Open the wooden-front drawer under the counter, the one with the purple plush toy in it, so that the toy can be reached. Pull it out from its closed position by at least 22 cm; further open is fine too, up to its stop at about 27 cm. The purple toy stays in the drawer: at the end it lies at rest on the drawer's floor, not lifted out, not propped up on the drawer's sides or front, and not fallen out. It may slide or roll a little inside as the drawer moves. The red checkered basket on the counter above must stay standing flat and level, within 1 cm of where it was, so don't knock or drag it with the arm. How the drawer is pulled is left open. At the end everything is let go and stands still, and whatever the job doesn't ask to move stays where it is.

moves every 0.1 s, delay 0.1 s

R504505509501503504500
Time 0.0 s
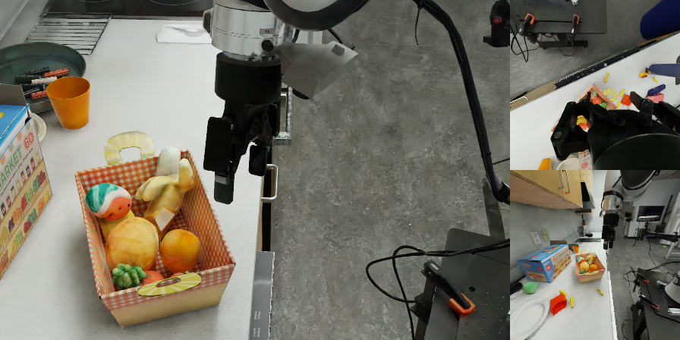C539 R496637404493596472458472414087e614546393

R509511518502505507500
R515517529503509512492
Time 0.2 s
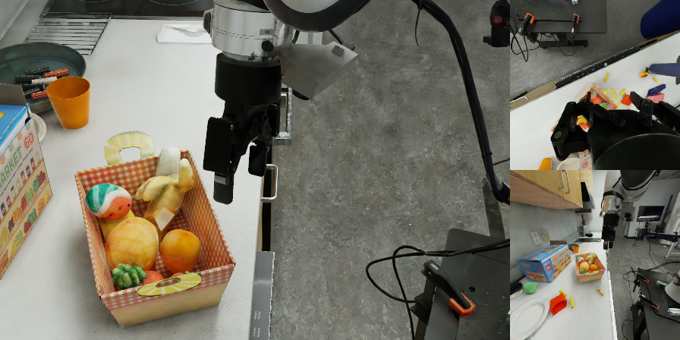C539 R495638405492596473458472414087e614546393

R522519535503510515492
R525516532503510515493
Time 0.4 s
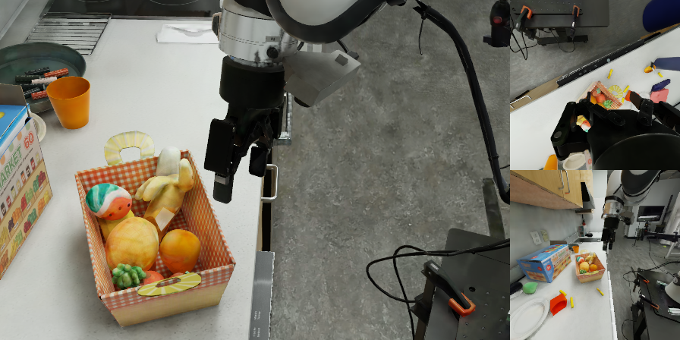C539 R495642410487596475455472415084e615546393

R528514531502510516495
R527513530502511516500
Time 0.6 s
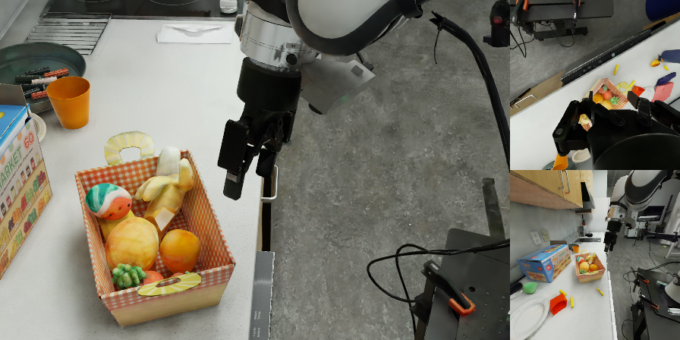C539 R498646416479595477452470417080e619546392

R525512529502510516495
R525514530502511515494
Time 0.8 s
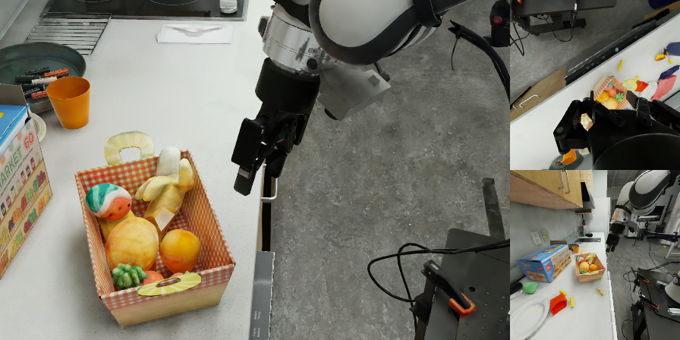C539 R501649421471594479450467420075e623547391

R524515532502511515495
R523514531502511514495
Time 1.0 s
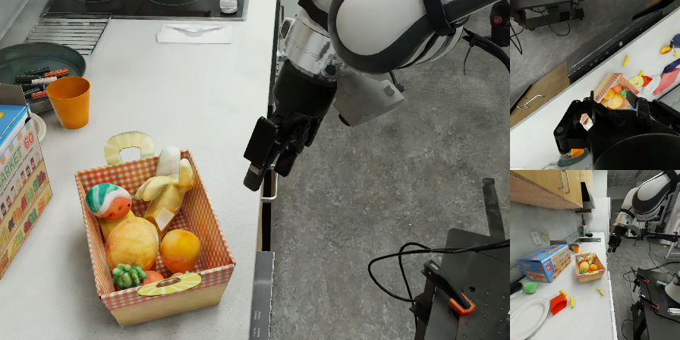C539 R503652426464592482448464423073e626547391

R523515533502512514495
R523515533501513513495
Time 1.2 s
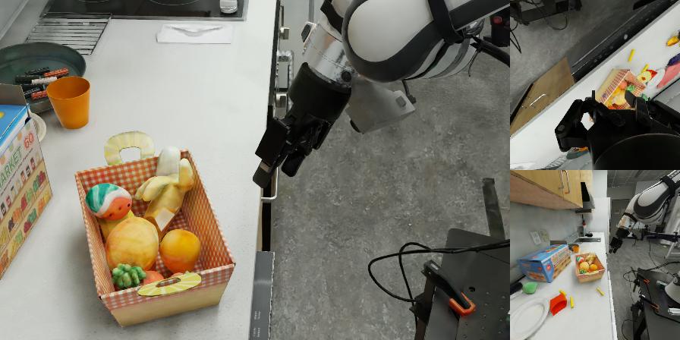C539 R506655432457589485445462426070e628548392

R522515533501513513495
R520515531500513512495
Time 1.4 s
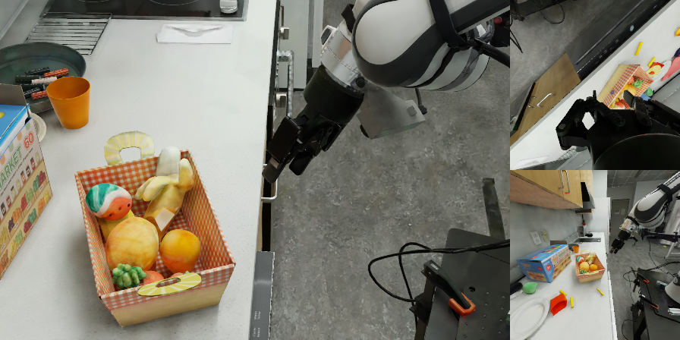C539 R509659438452587489442459430065e629548393

R518516531499513512495
R516517531498513511495
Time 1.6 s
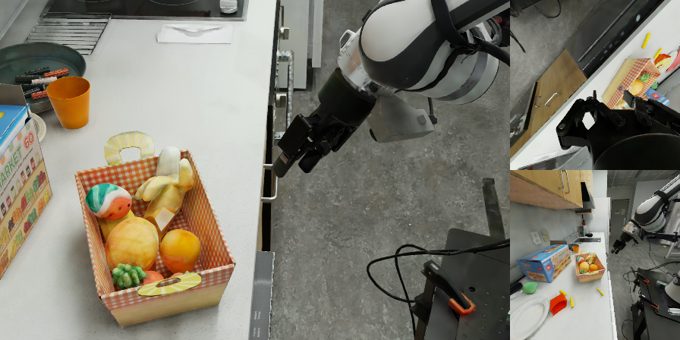C539 R512662444446584493439455434063e630548396

R515519532497514509495
R514522534497515506495e493502535
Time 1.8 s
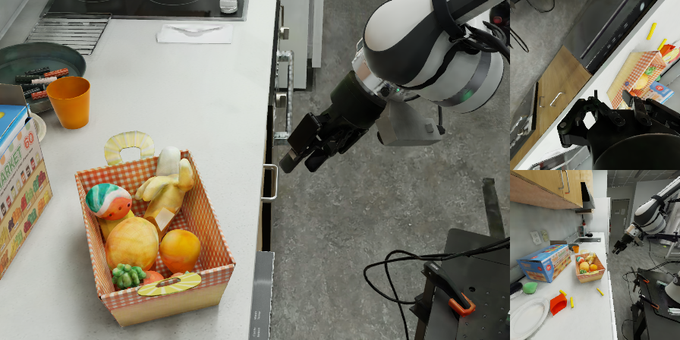C539 R515664450441581496437451440060e631549400

R512522533497515504495e488501534
R509524536496516502494
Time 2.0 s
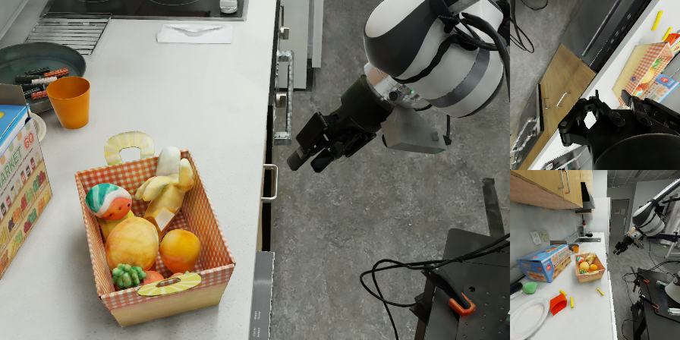C539 R518668454438578498434447446056e631550406

R506524540495517501495
R502521538496515501495
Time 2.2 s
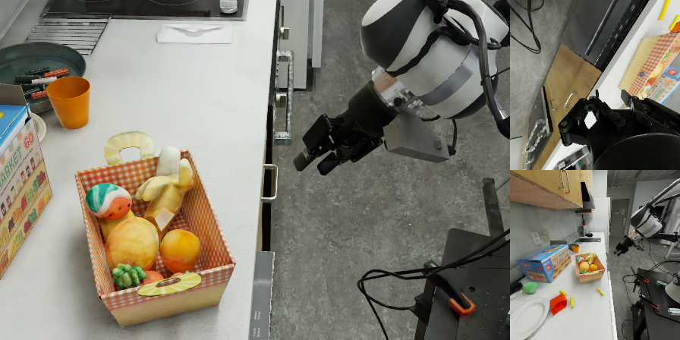C539 R520672459437577501431444454053e630550411

R500522539497516499500
R499524541497517498500e437493507
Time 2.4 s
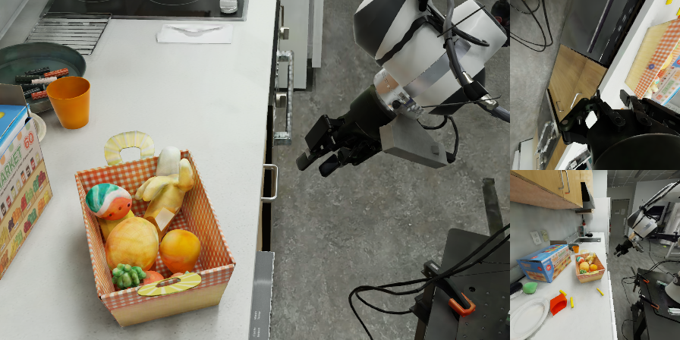C539 R521676463436577504428442462050e626551416

R498520536498515498500e434491494
R497523538500515497500
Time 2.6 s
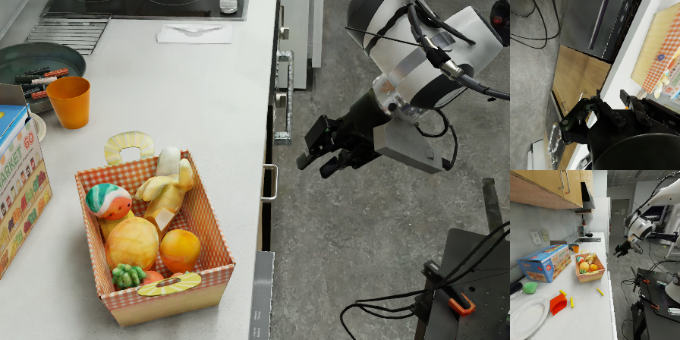C539 R522680468436577506425440471050e621550419

R497527540501517497500
R497527537502514496500
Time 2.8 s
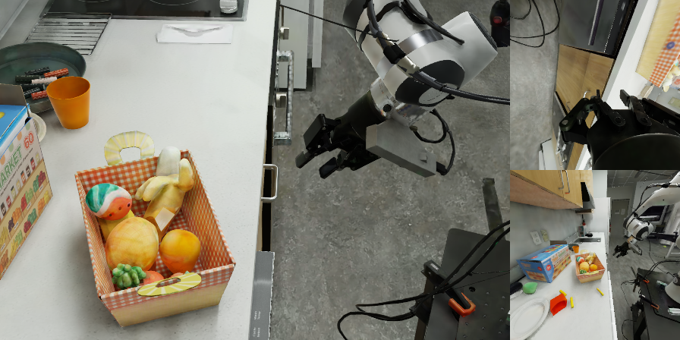C539 R521683472436576509424439479050e611549416

R498531540505515495500
R498534541507516495500
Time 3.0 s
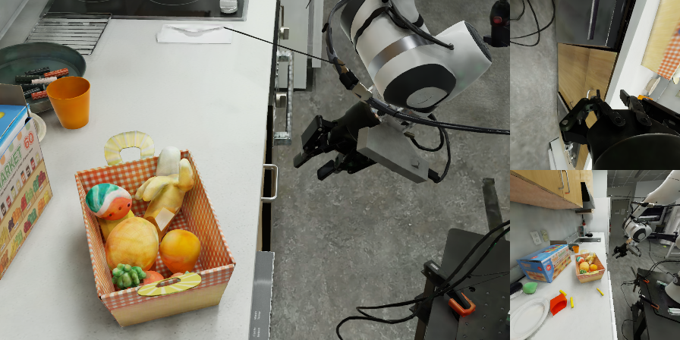C539 R521686476437576514423438486050e597549410

R498533538506516496500
R499537538507516497500
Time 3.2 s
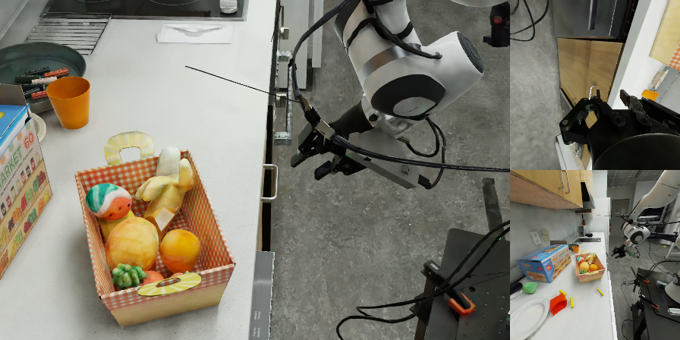C539 R520690481439576521421439490050e582551403

R500535538507516499500
R499532536507516500500
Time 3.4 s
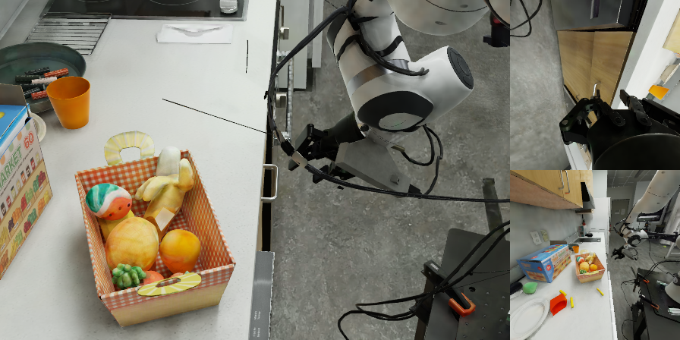C539 R520695485441576528420440494050e569557397

R500522529506511500500
R498518525506509501500
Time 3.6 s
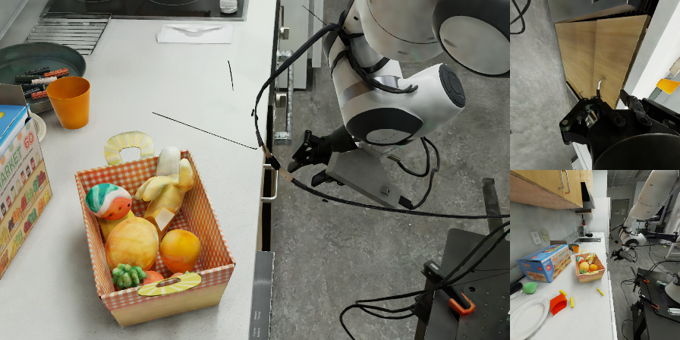C539 R520700489444575534420441498050e559563395

R497513523505508502500
R497511521505508503500
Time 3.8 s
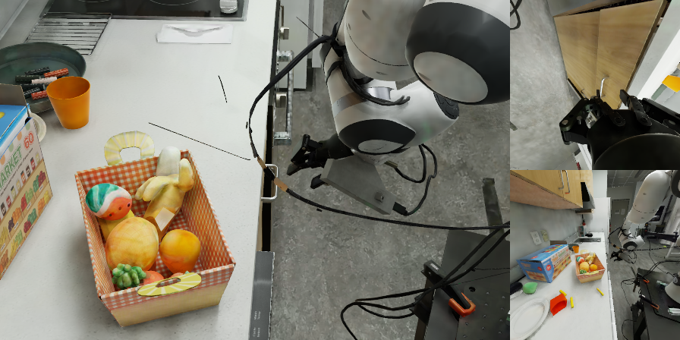C539 R520703491446574539419441500050e554568393

R498510519505506503500
R499508517505505503500
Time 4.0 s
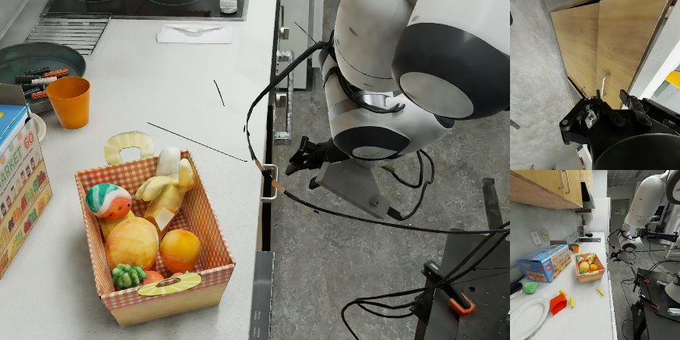C539 R519705493446573542420440502050e551571393

R499508515504504502500
R499507514504504501500
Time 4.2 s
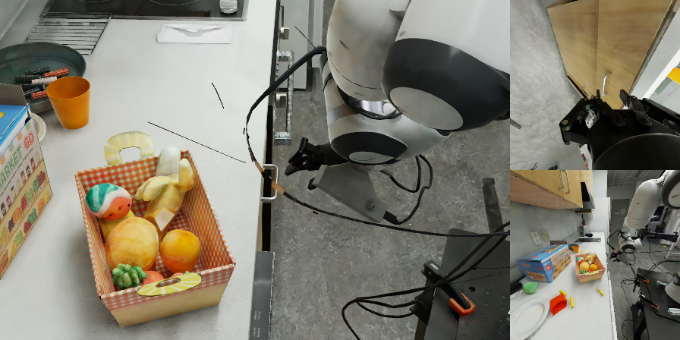C539 R519706495446572544421439504050e549573392

R498506514504504501500
R498506514504503502500
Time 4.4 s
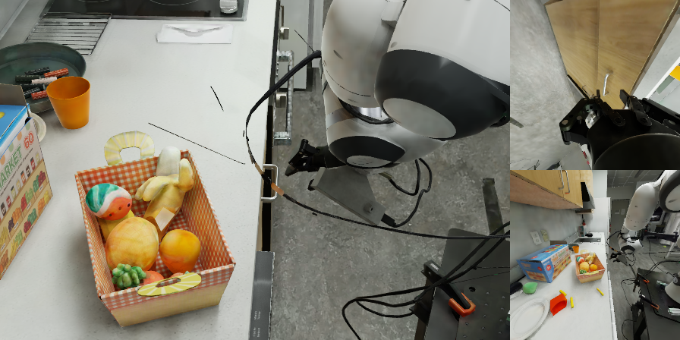C539 R519708496447571546421438505050e547575392

R499504512504502501500e489514498
R500502510503501501500e492511498
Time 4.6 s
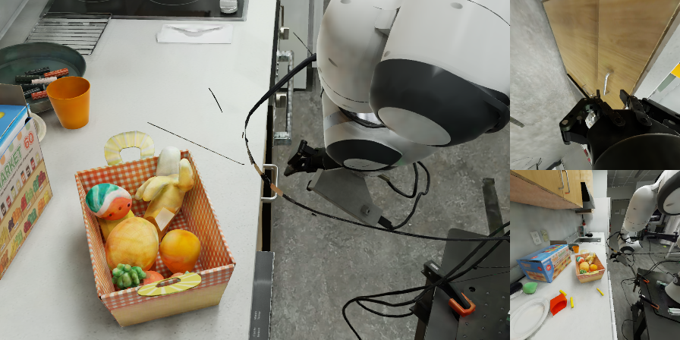C539 R519709497447570548422438505050e546576392

R500500508
R498499506
